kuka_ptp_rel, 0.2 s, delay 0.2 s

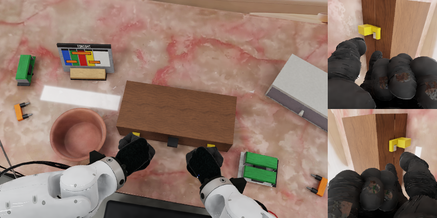R joints -99 -41 41 -127 -121 -7 31, 309 -110 93, 31 -18 -94, -72 -69 -10, 22, tips 13 -130 196, 9 -164 196, 8 -122 129, 21 -120 123, 31 -118 111. L joints 83 -36 -26 -126 115 -2 -30, 309 92 91, 32 17 -93, 69 -72 10, 23, tips -5 124 188, -8 164 190, -1 122 126, 9 123 120, 18 125 100. Camera 85 -24 957, 38 6 -93, 15 -99 0

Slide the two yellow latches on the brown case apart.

R: PTP_REL {A1 1.08, A2 -1.95, A3 -0.67, A4 5.27, A5 -0.81, A6 1.45, A7 -3.04}
R: GRIP(20.8)
L: PTP_REL {A1 -0.50, A2 -2.18, A3 0.54, A4 5.01, A5 0.68, A6 1.11, A7 2.68}
L: GRIP(21.2)
